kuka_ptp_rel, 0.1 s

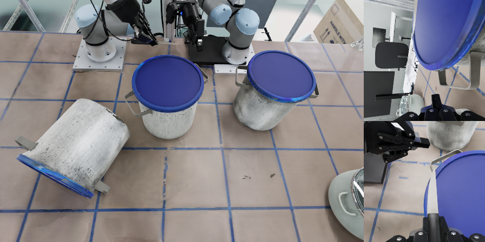R joints 100 -114 115 -91 -60 -86, 286 -57 334, -7 50 -87, 99 10 -2, 17. L joints -152 -79 -146 -15 154 25, 255 116 280, 89 23 -38, -34 -21 -92, 1. Camera 867 4 795, -49 6 -87, 2 100 6

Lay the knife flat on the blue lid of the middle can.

R: PTP_REL {A1 0.28, A2 3.00, A3 -0.17, A4 -4.03, A5 0.72, A6 1.67}
R: GRIP(0.0)
L: GRIP(0.0)
